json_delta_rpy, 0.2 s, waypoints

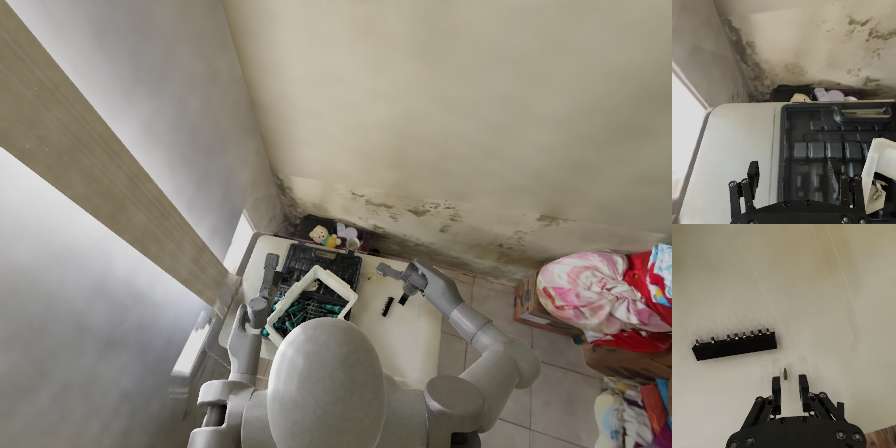R 390 -258 38, 0 0 -100, 83 -56 1, 19. L 472 221 140, 82 -11 -56, -15 -99 -2, 70. Camera 26 -4 1269, 49 1 -87, 1 -100 -1

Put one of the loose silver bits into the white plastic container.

{"right": {"position": {"x": -5.2, "y": 0.4, "z": -5.8}, "rotation": {"roll": 0.0, "pitch": 0.1, "yaw": 0.0}}}
